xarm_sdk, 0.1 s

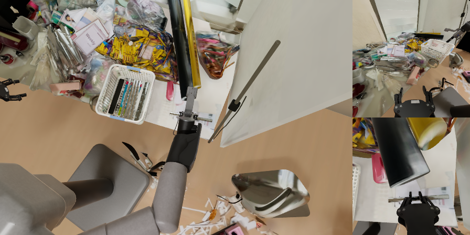R 615 -245 17, 41 16 -90, 36 -93 0, 23. L 266 424 150, 75 -33 -57, -39 -92 1, 70. Camera 358 -348 1064, 19 13 -97, 55 -83 -1
right.set_servo_cartesian([614.5, -245.2, 17.2, 179.9, -26.0, 21.4])
right.set_gripper_position(284)
left.set_servo_cartesian([265.6, 423.6, 149.6, 179.0, -55.2, -22.3])
left.set_gripper_position(850)

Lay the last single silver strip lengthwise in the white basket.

right.set_servo_cartesian([596.6, -252.8, 17.0, 180.0, -25.9, 21.3])
right.set_gripper_position(281)
